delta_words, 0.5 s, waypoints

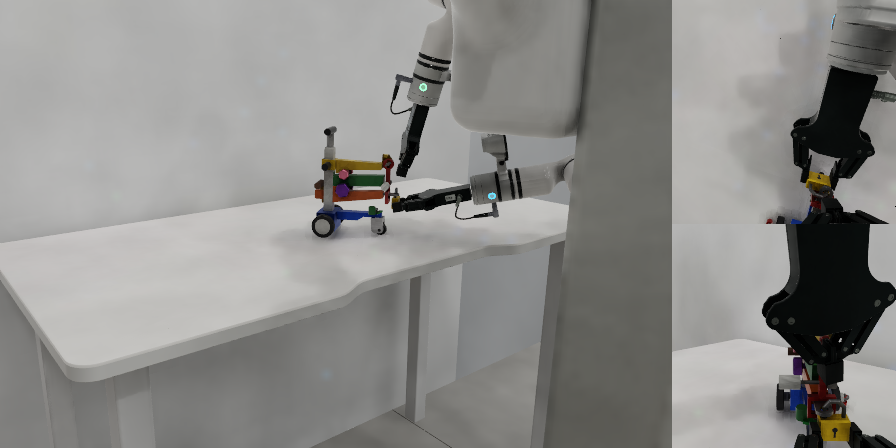R 125 259 1128, -94 24 23, 23 0 97, 29. L 125 193 1119, -22 96 18, -3 18 -98, 0. Camera 318, 0 26 97, 100 0 0

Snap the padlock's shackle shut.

R right 1 down 3 tipaway 0 close 29 L right 2 up 6 away 1 tipaway 0
